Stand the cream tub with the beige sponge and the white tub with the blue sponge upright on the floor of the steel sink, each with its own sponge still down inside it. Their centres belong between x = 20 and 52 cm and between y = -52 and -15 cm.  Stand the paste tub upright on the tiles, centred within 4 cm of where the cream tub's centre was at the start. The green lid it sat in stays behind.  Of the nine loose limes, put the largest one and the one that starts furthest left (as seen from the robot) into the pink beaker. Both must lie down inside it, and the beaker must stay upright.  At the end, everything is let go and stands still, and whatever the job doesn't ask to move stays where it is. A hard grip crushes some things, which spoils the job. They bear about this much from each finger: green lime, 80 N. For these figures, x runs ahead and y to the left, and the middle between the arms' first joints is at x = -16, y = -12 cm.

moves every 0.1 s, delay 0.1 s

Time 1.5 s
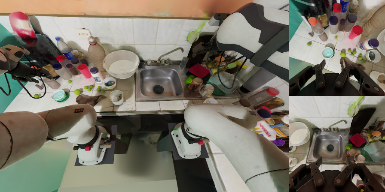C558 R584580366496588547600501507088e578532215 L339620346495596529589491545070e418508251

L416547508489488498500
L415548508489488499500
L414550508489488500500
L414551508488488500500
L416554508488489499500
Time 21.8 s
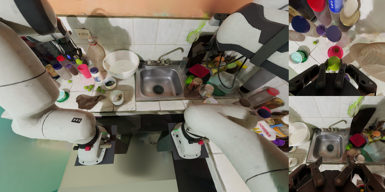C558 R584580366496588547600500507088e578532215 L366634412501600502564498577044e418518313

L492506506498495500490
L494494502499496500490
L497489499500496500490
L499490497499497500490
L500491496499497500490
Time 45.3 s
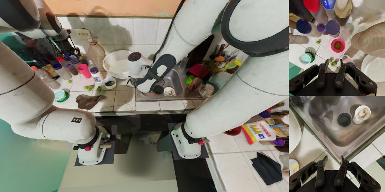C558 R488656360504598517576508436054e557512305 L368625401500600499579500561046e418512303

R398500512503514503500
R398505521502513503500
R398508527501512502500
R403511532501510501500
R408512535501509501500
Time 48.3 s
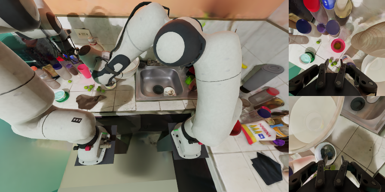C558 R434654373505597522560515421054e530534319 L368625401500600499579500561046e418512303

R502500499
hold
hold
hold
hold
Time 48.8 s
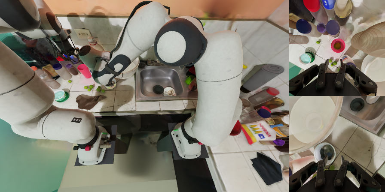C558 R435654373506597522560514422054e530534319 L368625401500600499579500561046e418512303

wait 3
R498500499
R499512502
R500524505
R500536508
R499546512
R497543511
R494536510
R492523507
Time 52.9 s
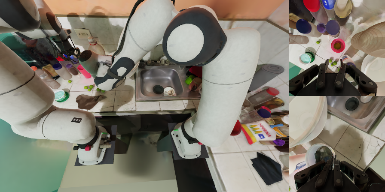C558 R439653362505597522560515421004e533527312 L368625401500600499579500561046e418512303

R497502500
R496502499
R496502499
R497502500
R497502501
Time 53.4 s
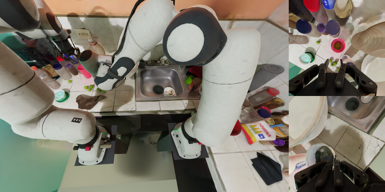C558 R439653361505597522560515422004e533527313 L368625401500600499579500561046e418512303

R497502501
R497503501
R497502501
R497502501
R497502501
R497502501
R497501501
R497500501
hold
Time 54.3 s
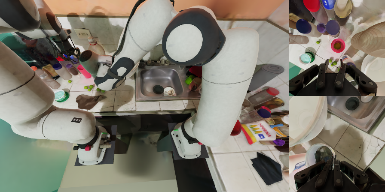C558 R439654362505598522560514422004e533528313 L368625401500600499579500561046e418512303

hold
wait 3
R512498495
R524496491500499500496
R547491484500497500496
R569485478500495499496
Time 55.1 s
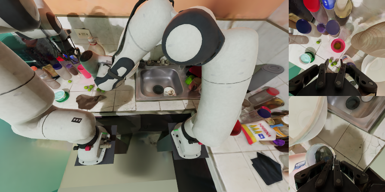C558 R439655361504598521561514422004e534526312 L368625401500600499579500561046e418512303

R590477477501494499496
R603472477502492499496
R610471483503491499496
R613472487503490499496
R612475496503489499496
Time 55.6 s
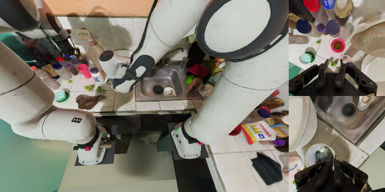C558 R465651356502598519569513428004e549514304 L368625401500600499579500561046e418512303

R609477504504488500496
R605482513504488500496
R602486518504488500496
R596495523503488500496
R591502526503487501496
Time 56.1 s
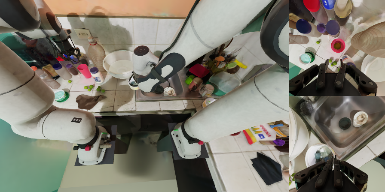C558 R502647363499598520580513441004e565506289 L368625401500600499579500561046e418512303

R582516529502487501496
R574528532502486501496
R559546531501485501496
R547562531500484500496
R533580526499485500496
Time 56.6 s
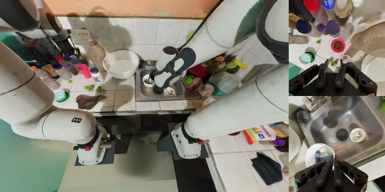C558 R531654376494597522590515458004e570507294 L368625401500600499579500561046e418512303

R524590523499486499496
R514596518499488500496
R507598515499490500496
R502590510499492500496
R501581508499493500496
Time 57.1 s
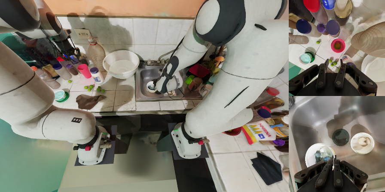C558 R540685383491597521595515473004e564523326 L368625401500600499579500561046e418512303

R500562506500495500496
R501547505501496500496
R501531503501496500496
R501521501501497500496
R501513500
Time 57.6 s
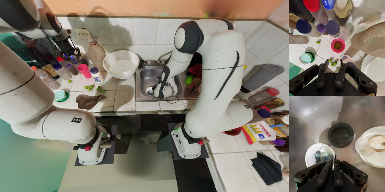C558 R540708385490598519596515477004e560544344 L368625401500600499579500561046e418512303

R501508499
R501505498
R501504498
R502502497
R502501497
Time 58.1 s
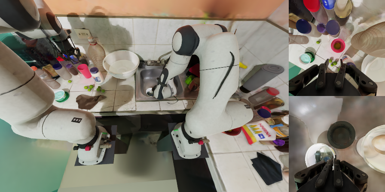C558 R540711386490597520596515477004e559547347 L368625401500600499579500561046e418512303

R502500496
R502499496
R502499496500498500526
R502498496500498500526
R501498496500498500526
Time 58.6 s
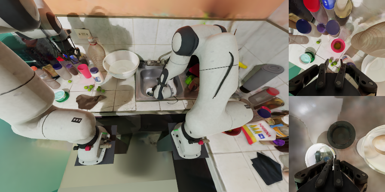C558 R540711386489597520596515478011e559548347 L368625401500600499579500561046e418512303

R501499496500499500513
R501499495
R500499495
R500499496
R500499497
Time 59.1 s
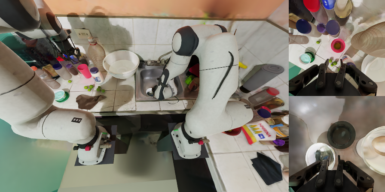C558 R541711385489597520597515480030e560548347 L368625401500600499579500561046e418512303

hold
hold
hold
hold
hold
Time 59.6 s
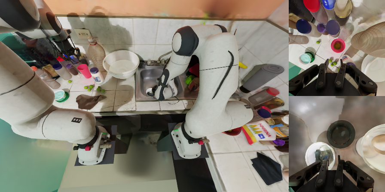C558 R541711385489597520597515479030e560548347 L368625401500600499579500561046e418512303

hold
hold
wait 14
R501487497 L496506490500500501500
R503474494498500499500 L493512480499500502500
R507453493497500498500 L486523461498500503500
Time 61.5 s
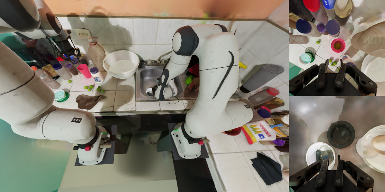C558 R541710385489597520597515479030e560545345 L368626401500600499579500561046e418511302

R510436491495500498500 L479530445497500505500
R515418493493500497540 L474535433495500507500
R520407494491500496540 L473537427495500508500
R527401496491500496540 L474537425495500508500
R532399497492500496540 L475537426495500508500
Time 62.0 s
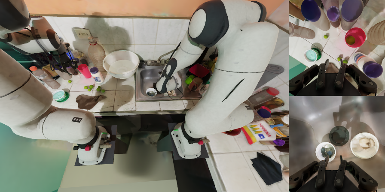C558 R544684384493599511597509477058e567524326 L358641377493599492579511561046e416510297

R536401497493499496530 L477534431496499507500
R537405496493499496517 L477532436497499506500
R532412495494499497500 L481523450499499504500
R526417496495499499500 L485516462500499503500
R518433499497498500500 L490506479
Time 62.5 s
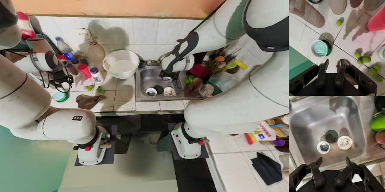C558 R558653382501600502597500475088e574507297 L351654356487598488578518560046e413509294

R511447502498498502500 L494500491
R504468506499498503500 L495496498
R499484508499498504500 L495494500
R495494510499498504500 L495494500
R494497510499497505500 L496494500
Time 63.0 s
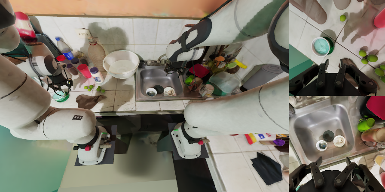C558 R563637379504600500597496474088e572504280 L350656352487598488578518560046e412509294

R494497511499497505500 L496495500
R495497510499498504500 L497496499
R495499509499498502500 L498498498
R495502506 L499500498
R495504504 L501501498
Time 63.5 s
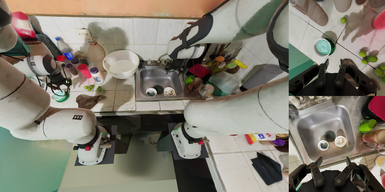C558 R563635381501600500597499476088e572504281 L349654352485598489578519560046e412508292

R497504501 L501501499
R500503500
hold
hold
R501498500
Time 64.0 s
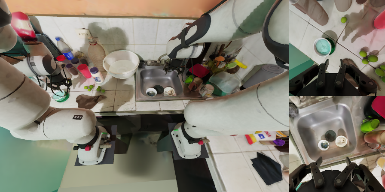C558 R561636382500600499597500477088e572504283 L349654352485598489578519560046e412509293

R500498500
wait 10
L487501507
L474501513
L464501518
L458504520
R501501498 L467508515
R501501498 L478511511
R501501498 L489512508
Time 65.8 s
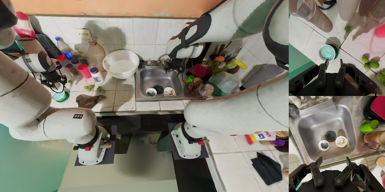C558 R561636382500600499597500477088e572504283 L340651356484598490577519561046e411510296

R501501498 L495511506
L496509505
L495508504
L495507504
L495506502
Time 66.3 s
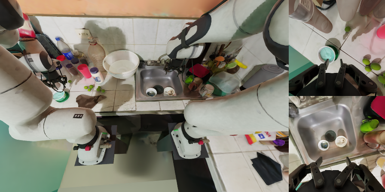C558 R562636382500600499597500477088e572504282 L339653357485598489577519560046e411511299

L497504502
L499502501
hold
L501498500
L501497499
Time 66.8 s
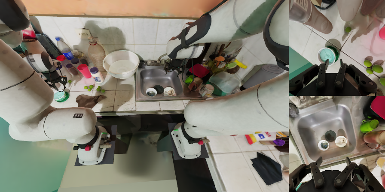C558 R562636382500600499597500477088e572504282 L337655358485598488577519560046e410513302

L501498499
L502498499
L502498499
L502498499
L502498499
L502498499
L502498499
L502498499
L502498499
L502498499
L502498499
L502499498
L502500498
L501501498
hold
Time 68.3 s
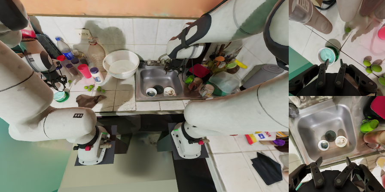C558 R562636382500600499597500477088e572504282 L338654358486598488577519560046e410512302

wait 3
L498510499
L496520499
L494530498
L491538499
L490537500
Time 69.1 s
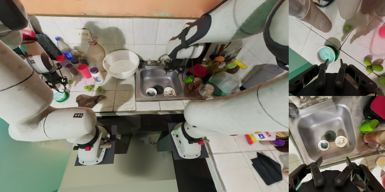C558 R562636382500600499597500477088e572504282 L338657356487599489578517560046e410513302

L490534502
L492526504
L493518506
L493512507
L493509508
